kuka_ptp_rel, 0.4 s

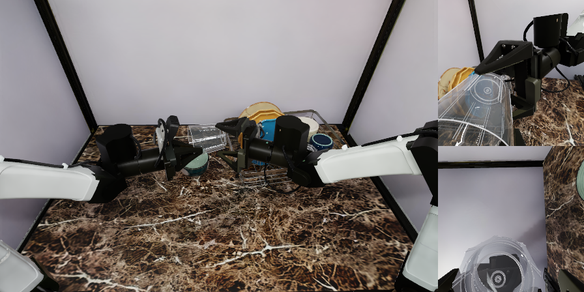R joints 46 101 57 40 -20 90, 332 7 249, 43 90 -6, -5 -5 -100, 92. L joints -36 86 40 45 35 4, 283 67 256, 31 -95 -2, -95 -31 -5, 5. Camera -179 20 667, 76 -1 -65, -1 -100 0

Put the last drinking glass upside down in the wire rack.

R: PTP_REL {A1 0.30, A2 1.44, A3 1.91, A4 -0.52, A5 -0.08, A6 -0.26}
R: GRIP(92.4)
L: PTP_REL {A1 0.19, A2 0.06, A3 0.10, A4 -0.36, A5 0.56, A6 -0.19}
L: GRIP(0.0)
